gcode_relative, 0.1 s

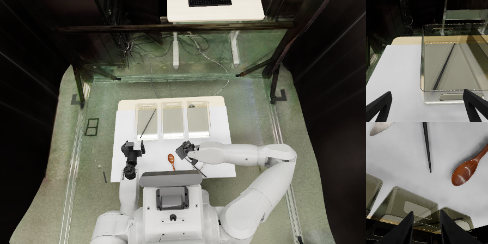R 391 -43 116, 30 23 -93, -61 79 0, 33. L 455 246 116, 94 -1 -35, -2 -100 -1, 89. Camera 79 -29 1333, 38 -3 -93, -5 -100 1

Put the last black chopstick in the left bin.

T1 G91 G1 X-4.5 Y-3.6 Z-5.3 A0.3 B-0.3 C1.0 S34.1
